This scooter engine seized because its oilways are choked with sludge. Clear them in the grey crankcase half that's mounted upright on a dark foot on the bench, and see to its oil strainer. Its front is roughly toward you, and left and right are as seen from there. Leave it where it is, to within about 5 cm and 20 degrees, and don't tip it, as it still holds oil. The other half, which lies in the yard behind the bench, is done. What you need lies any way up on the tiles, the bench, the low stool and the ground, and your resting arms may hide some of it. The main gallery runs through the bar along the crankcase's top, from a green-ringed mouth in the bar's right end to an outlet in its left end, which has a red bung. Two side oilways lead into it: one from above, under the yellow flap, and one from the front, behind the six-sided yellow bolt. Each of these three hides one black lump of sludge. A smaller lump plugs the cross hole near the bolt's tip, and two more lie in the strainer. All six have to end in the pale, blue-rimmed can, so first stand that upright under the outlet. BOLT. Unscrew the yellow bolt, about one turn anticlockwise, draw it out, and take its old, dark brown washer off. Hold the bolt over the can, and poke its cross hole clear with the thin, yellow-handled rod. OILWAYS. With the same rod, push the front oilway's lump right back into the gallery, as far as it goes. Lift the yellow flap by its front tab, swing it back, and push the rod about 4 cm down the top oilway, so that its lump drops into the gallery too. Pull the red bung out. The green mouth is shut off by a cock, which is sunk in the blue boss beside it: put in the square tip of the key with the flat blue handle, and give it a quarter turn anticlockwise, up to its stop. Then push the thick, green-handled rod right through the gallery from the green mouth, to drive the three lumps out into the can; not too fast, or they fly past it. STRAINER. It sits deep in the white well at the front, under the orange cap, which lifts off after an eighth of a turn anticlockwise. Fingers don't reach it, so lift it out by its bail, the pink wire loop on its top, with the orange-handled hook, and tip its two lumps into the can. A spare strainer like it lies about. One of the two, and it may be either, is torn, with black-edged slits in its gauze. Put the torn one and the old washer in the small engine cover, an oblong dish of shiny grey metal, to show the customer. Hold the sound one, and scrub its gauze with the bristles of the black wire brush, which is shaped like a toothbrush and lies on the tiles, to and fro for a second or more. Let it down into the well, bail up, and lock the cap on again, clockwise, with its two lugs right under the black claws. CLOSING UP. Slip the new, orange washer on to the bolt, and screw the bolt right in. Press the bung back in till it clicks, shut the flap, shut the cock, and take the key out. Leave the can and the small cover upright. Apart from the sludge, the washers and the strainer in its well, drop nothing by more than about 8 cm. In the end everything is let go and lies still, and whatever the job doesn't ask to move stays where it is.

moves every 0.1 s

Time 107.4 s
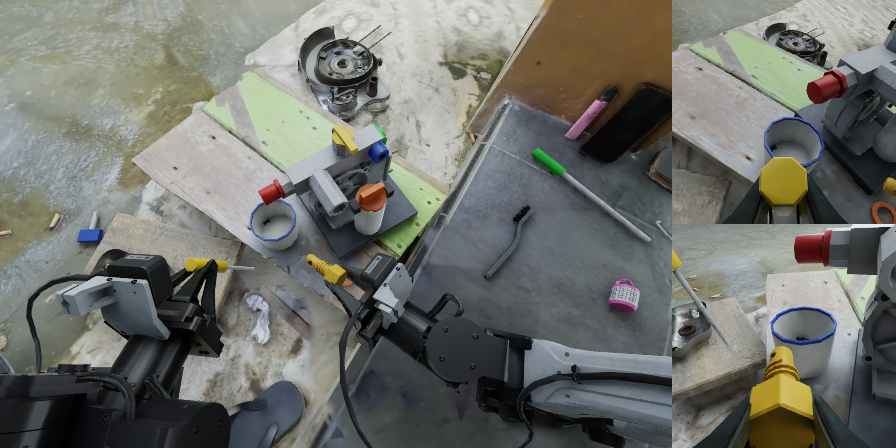C567 R501615274421523557559506580028 L462598272516535592598487488015

R539526491491465475490 L546491489512520543490
R540526496491468478490 L547493489512521544490
R540526496491469480490 L547493489512521544490
R539525496490469482490 L547495489512522544490
